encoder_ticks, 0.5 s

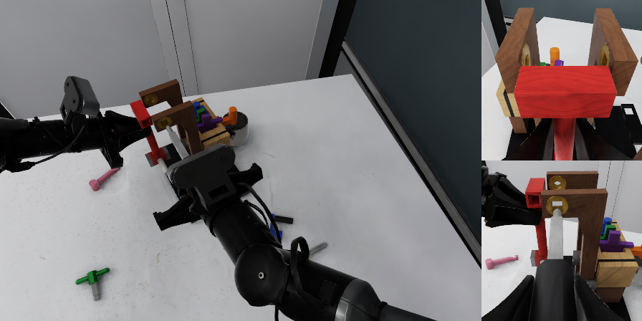R joints 49 86 -51 70 -26 -53, 350 -21 253, 88 34 -34, 36 -93 0, 26. L joints -4 121 -93 -78 59 95, 491 74 217, 34 -86 -37, -93 -37 0, 16. Camera 81 -54 646, 57 -9 -81, -16 -99 0
2605,3031,1463,2842,1749,1443,26,2002,3422,985,1161,2720,3130,16

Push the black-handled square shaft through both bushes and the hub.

2605,3031,1463,2842,1749,1443,0,1994,3427,977,1160,2714,3125,0
